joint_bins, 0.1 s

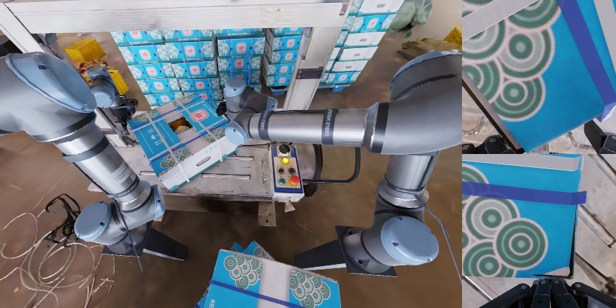R joints -28 -117 -88 -62 84 16, 455 36 135, 13 0 -99, 71 -70 9, 0. L joints -60 -101 -109 -62 96 106, 500 634 128, -8 7 -99, -97 -23 6, 88. Camera -115 3 757, 59 7 -80, 7 -100 -4

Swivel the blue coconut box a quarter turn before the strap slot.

128 128 129 128 128 128 0 128 128 128 127 128 127 255
